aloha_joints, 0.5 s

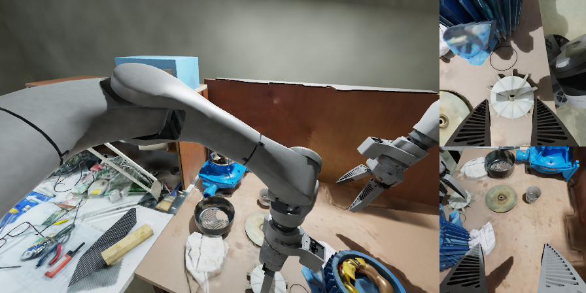R joints 85 -77 -152 -80 39 -4 71, 492 -421 203, 11 40 -91, 96 -27 0, 119. L joints -50 -8 112 -102 -65 62 -28, 307 -128 66, 0 0 -100, -86 51 0, 89. Base. Camera 45 22 651, 87 -1 -50, -1 -100 0
[-0.874, -0.140, 1.959, -1.772, -1.133, 1.075, -0.481, 0.75, 1.476, -1.346, -2.646, -1.400, 0.686, -0.065, 1.236, 0.99, 0.000, 0.000, 0.000]

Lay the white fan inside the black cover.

[-0.859, -0.144, 1.976, -1.765, -1.123, 1.068, -0.475, 1.00, 1.476, -1.346, -2.646, -1.400, 0.686, -0.065, 1.236, 1.00, 0.000, 0.000, -0.001]
